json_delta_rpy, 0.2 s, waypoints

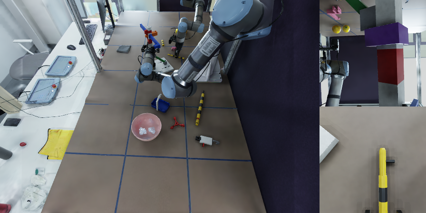R 250 -215 18, 8 -4 -100, -36 -93 1, 40. L 475 -5 286, -5 -100 0, 100 -5 -1, 57. Camera 360 1117 1016, 3 -58 -82, -100 -4 -2

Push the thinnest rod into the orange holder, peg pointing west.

{"right": {"position": {"x": 0.0, "y": -0.1, "z": -2.1}, "rotation": {"roll": -0.2, "pitch": 0.1, "yaw": -0.1}}, "left": {"position": {"x": 0.1, "y": 0.1, "z": 0.0}}}
